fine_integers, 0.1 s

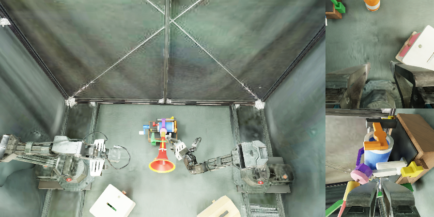R 162 -19 115, 79 56 -25, -20 -14 -97, 0. L 1 254 237, 0 -30 -95, -100 -1 0, 32. Camera -229 12 1245, 45 0 -89, 2 -100 1
16167,-1907,11479,-16671,8589,-6648,0,128,25443,23728,20723,-20452,3134,3201

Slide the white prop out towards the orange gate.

17052,-1742,11388,-16647,8671,-6659,0,134,25455,23708,20723,-20451,3123,3170
